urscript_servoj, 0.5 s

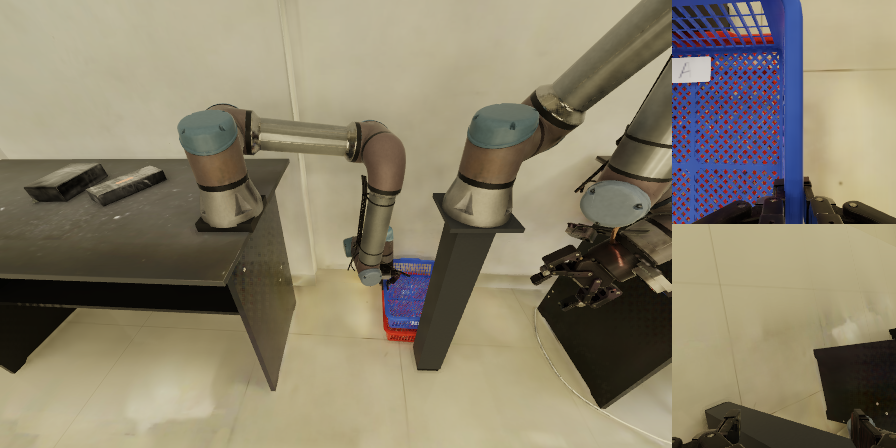R joints -53 -59 149 -155 -120 -122, -166 -428 627, 1 62 -78, 24 76 61, 87. L joints 13 11 86 -191 -92 -73, 232 -151 183, -1 -10 -100, 5 99 -10, 15. Camera -566 1 1115, 80 5 -59, 4 -100 -3
servoj([-0.9308, -1.0282, 2.6046, -2.7008, -2.1015, -2.1261]) # right
rq_move(0) # right
servoj([0.2288, 0.1869, 1.4998, -3.3395, -1.6128, -1.2790]) # left
rq_move(211) # left

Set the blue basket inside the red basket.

servoj([-1.0267, -0.9167, 2.6099, -2.8411, -2.1754, -2.1639]) # right
servoj([0.2262, 0.2784, 1.3849, -3.3150, -1.6125, -1.2820]) # left
rq_move(255) # left
